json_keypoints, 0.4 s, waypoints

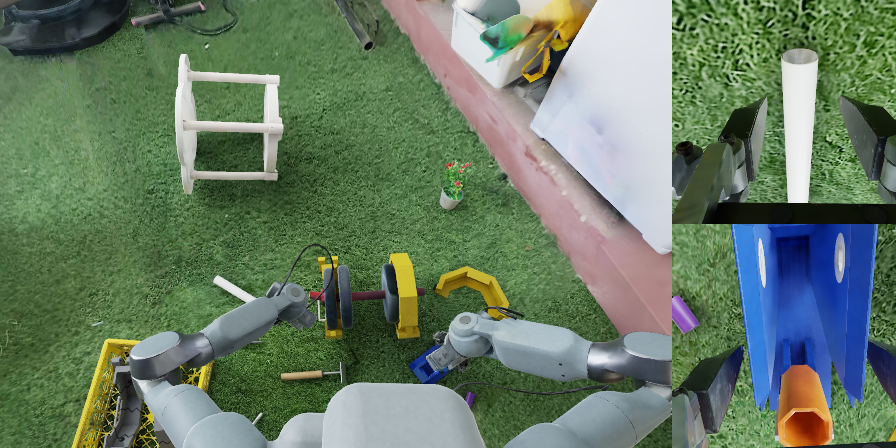R 277 -240 149, 1 -2 -100, 81 59 -1, 76. L 405 269 66, 12 23 -97, -87 49 0, 45. Camera 63 58 1472, 43 2 -90, 3 -100 -1
{"right": {"points": [275.9, -236.6, 268.9, 238.1, -268.0, 149.3, 315.7, -211.1, 148.6]}, "left": {"points": [390.2, 241.5, 181.5, 376.5, 284.7, 65.7, 433.5, 253.0, 65.5]}}

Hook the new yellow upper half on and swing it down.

{"right": {"points": [277.3, -237.8, 319.0, 238.6, -269.4, 199.5, 317.8, -212.0, 198.6]}, "left": {"points": [390.4, 241.4, 181.5, 376.5, 284.5, 65.7, 433.7, 252.8, 65.5]}}
